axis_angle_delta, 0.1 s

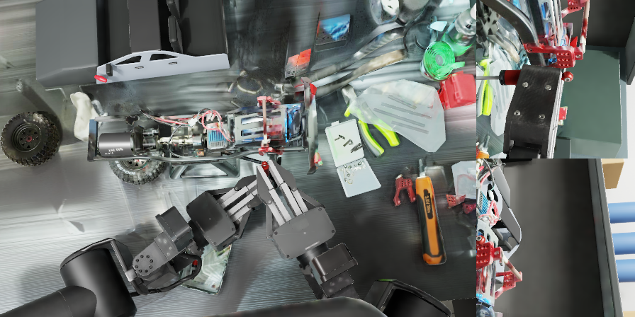R 284 -37 164, 93 37 2, 37 -93 -5, 11. L 281 -27 95, 52 -85 -7, -85 -52 9, 7. Camera 144 -24 852, 24 4 -97, -10 -99 -7

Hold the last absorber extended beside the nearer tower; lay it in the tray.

right position: -0.3 0.1 0.7; rotation: 0.44 -0.83 0.34 0.6; gripper: 0.0
left position: -0.4 0.1 0.2; rotation: 0.46 0.80 -0.38 0.1; gripper: 2.2
